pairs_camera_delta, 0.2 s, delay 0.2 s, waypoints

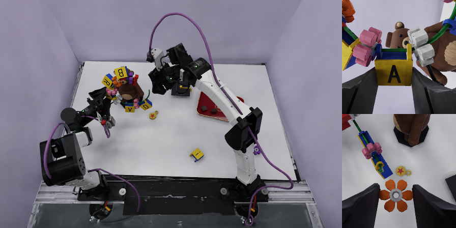R -58 -116 872, -72 6 70, 46 -70 54, 44. L -273 -88 901, 74 -61 29, 19 60 78, 43. Camera 949, 0 -52 -86

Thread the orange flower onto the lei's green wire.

R: position x=-14 y=-18 z=-26 rotation rx=+3.1 ry=-4.3 rz=+1.5 grip=-11 | L: position x=+0 y=+0 z=+0 rotation rx=+0.2 ry=-0.2 rz=-0.2 grip=-43
